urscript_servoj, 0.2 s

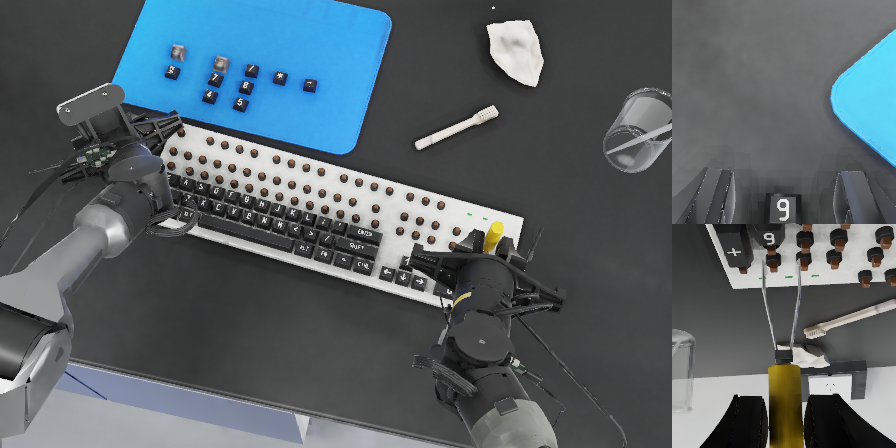R joints 30 106 -67 -70 29 -86, 456 -138 122, 79 -6 -61, 9 100 1, 13. L joints -8 131 -88 71 39 -102, 545 353 30, 57 52 -63, 66 -75 -2, 38. Camera 114 -38 990, 36 8 -93, 21 -98 0
servoj([0.5292, 1.8512, -1.1737, -1.2207, 0.5027, -1.5050]) # right
rq_move(220) # right
servoj([-0.1437, 2.2864, -1.5391, 1.2439, 0.6729, -1.7873]) # left
rq_move(157) # left

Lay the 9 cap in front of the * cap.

rq_move(255) # right
servoj([-0.1381, 2.3179, -1.5172, 1.3494, 0.6563, -1.8566]) # left
